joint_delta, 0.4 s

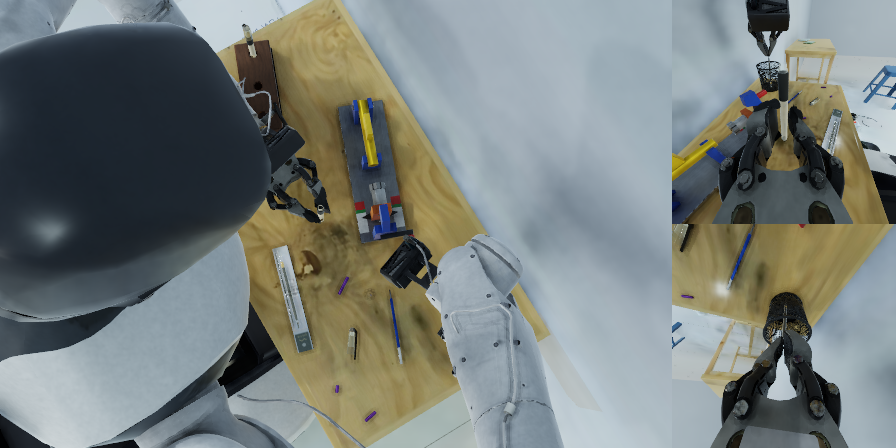R joints 23 -49 -47 -109 -34 -33 50, 358 -231 134, 6 -10 -99, 94 34 2, 1. L joints 39 -52 28 -84 48 6 52, 246 3 115, 26 -97 -1, -97 -26 0, 10. Camera 155 -197 1359, 8 14 -99, 86 -51 0

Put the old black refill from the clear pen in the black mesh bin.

R501501499497497504501527 L500500500500500500500490
